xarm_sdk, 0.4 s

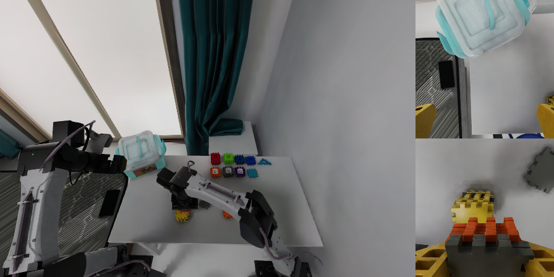R 208 82 112, 2 6 -100, 8 -99 -6, 44. L 274 352 320, 49 0 -87, -2 -100 -2, 94. Camera -56 -26 840, 67 3 -75, 4 -100 -1
right.set_servo_cartesian([208.0, 82.2, 112.2, -176.4, -1.6, 4.7])
right.set_gripper_position(395)
left.set_servo_cartesian([273.6, 352.0, 320.1, -178.9, -29.4, -1.6])
left.set_gripper_position(850)

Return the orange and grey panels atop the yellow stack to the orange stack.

right.set_servo_cartesian([210.7, 18.6, 109.0, -178.6, -0.6, 7.8])
right.set_gripper_position(362)
left.set_servo_cartesian([273.6, 352.0, 320.3, -179.0, -29.4, -1.6])
